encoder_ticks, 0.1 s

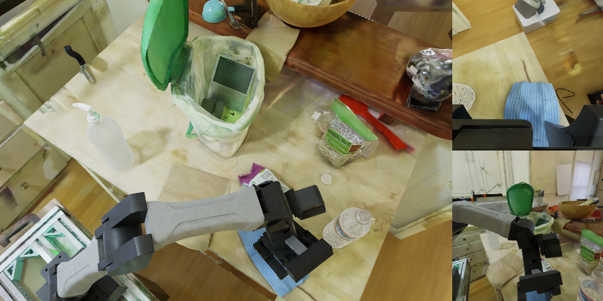R joints -34 132 115 -59 31 68, 374 -321 51, -12 -54 -83, -96 27 -3, 62. Camera 187 -299 829, 35 29 -89, 65 -76 1
1656,3547,3355,1375,2403,2822,62

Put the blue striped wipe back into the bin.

1651,3583,3340,1389,2413,2848,62
